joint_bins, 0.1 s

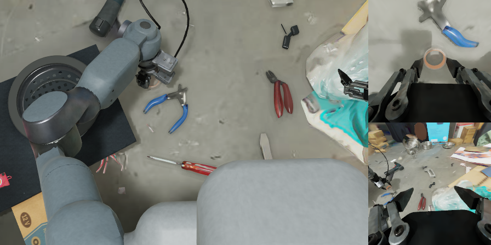R joints -105 42 55 126 49 -34 -5, 419 -332 365, 78 22 -59, 26 -97 -1, 101. L joints 15 -68 48 -48 28 0 61, 510 174 26, 0 -1 -100, -86 50 -1, 55. Camera 51 86 1373, 23 -1 -97, -3 -100 0

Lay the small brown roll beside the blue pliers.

128 128 128 128 128 128 128 255 128 127 128 130 128 127 127 50
